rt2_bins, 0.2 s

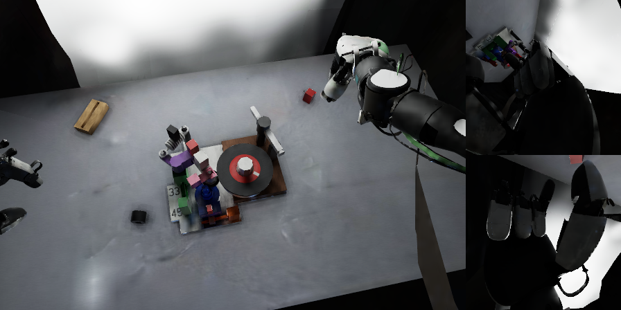R 618 -270 91, 36 52 -77, -86 51 -5, 31, tips 43 102 69, 46 45 74, 27 74 4, 40 74 -9, 51 73 -27. L 415 313 190, -21 -64 -74, 79 -56 26, 34, tips 35 -103 70, 35 -43 72, 12 -75 5, 24 -77 -10, 38 -77 -26. Camera 224 18 640, 42 -7 -90, -16 -99 0

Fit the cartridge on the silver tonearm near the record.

0 129 127 122 131 128 117 155 128 128 128 128 128 128 128 128 128 128 128 128 128 128 128 128 128 128 128 128 128 148 128 128 128 128 128 128 128 128 128 128 128 128 128 128 128
